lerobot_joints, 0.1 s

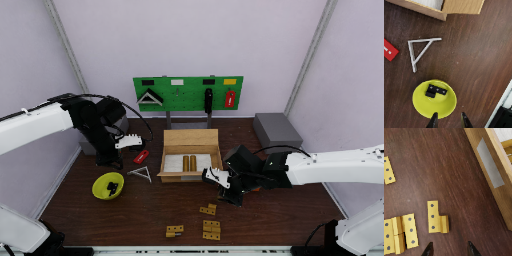R joints 58 84 47 -21 -6 -13, 174 -94 91, 19 50 -84, 95 -31 3, 35. L joints -31 83 77 -75 6 39, 228 243 188, 8 -17 -98, -95 -32 -2, 24. Camera -162 2 664, 77 0 -63, 0 -100 0
{"right_j1.pos": 58.0, "right_j2.pos": 83.7, "right_j3.pos": 47.2, "right_j4.pos": -20.8, "right_j5.pos": -5.9, "right_j6.pos": -13.0, "right_grip.pos": 37, "left_j1.pos": -31.1, "left_j2.pos": 83.2, "left_j3.pos": 76.9, "left_j4.pos": -74.6, "left_j5.pos": 5.8, "left_j6.pos": 39.3, "left_grip.pos": 26}

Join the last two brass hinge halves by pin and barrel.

{"right_j1.pos": 57.4, "right_j2.pos": 87.1, "right_j3.pos": 47.1, "right_j4.pos": -19.1, "right_j5.pos": -8.3, "right_j6.pos": -15.2, "right_grip.pos": 35, "left_j1.pos": -31.1, "left_j2.pos": 83.2, "left_j3.pos": 76.9, "left_j4.pos": -74.6, "left_j5.pos": 5.8, "left_j6.pos": 39.3, "left_grip.pos": 26}
